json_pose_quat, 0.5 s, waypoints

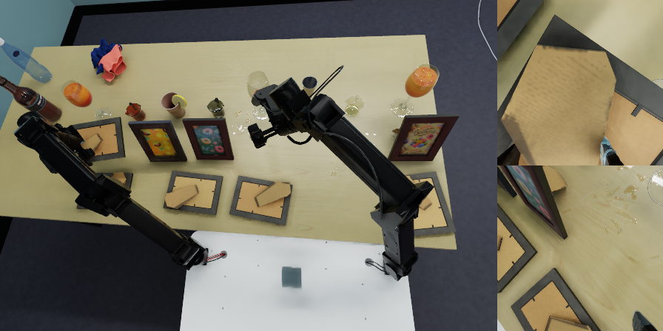R 336 76 231, 20 56 -80, 56 -74 -38, 86. L 332 691 140, 26 15 -95, 71 64 30, 52. Camera -14 11 943, 33 14 -93, 5 -99 -13
{"right": {"position": [0.336, 0.076, 0.231], "rotation": [0.257, -0.915, -0.255, -0.180], "gripper": 0.086}, "left": {"position": [0.332, 0.691, 0.140], "rotation": [0.088, 0.404, 0.902, 0.124], "gripper": 0.052}}

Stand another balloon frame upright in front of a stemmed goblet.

{"right": {"position": [0.293, 0.087, 0.242], "rotation": [0.176, -0.857, -0.432, -0.219]}, "left": {"position": [0.306, 0.645, 0.211], "rotation": [0.182, 0.451, 0.865, 0.122], "gripper": 0.011}}
